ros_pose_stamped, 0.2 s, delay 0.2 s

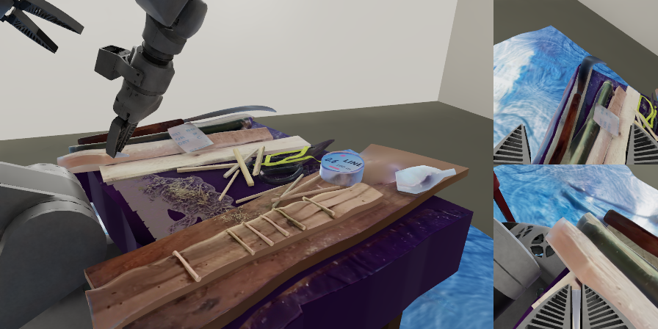R 392 105 40, -30 45 -85, 76 65 7, 10. L 355 280 251, 77 2 -64, 33 -87 37, 119. Camera 228 -706 348, 47 78 -40, 86 -52 0
right_pose: {position: {x: 0.3918, y: 0.1053, z: 0.0399}, orientation: {x: -0.394, y: -0.876, z: -0.148, w: 0.235}}
right_gripper: {position: 0.0105}
left_pose: {position: {x: 0.3549, y: 0.2796, z: 0.2510}, orientation: {x: 0.875, y: 0.237, z: 0.411, w: 0.101}}
left_gripper: {position: 0.1192}

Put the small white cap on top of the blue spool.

right_pose: {position: {x: 0.4575, y: 0.1415, z: 0.0676}, orientation: {x: -0.498, y: -0.797, z: -0.239, w: 0.244}}
right_gripper: {position: 0.0054}
